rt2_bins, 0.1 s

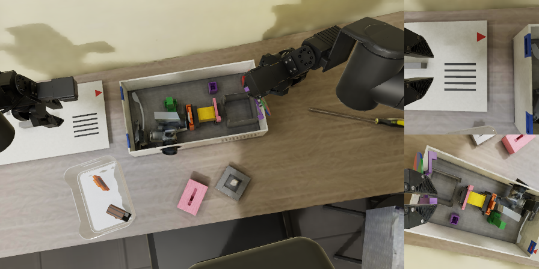R 434 -120 185, 4 38 -92, 94 30 16, 16. L 460 370 112, 1 -6 -100, -100 1 -1, 32. Camera 202 34 990, 16 -3 -99, -16 -99 0

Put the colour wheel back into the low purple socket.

0 132 132 128 134 132 124 255 129 137 126 128 128 127 179
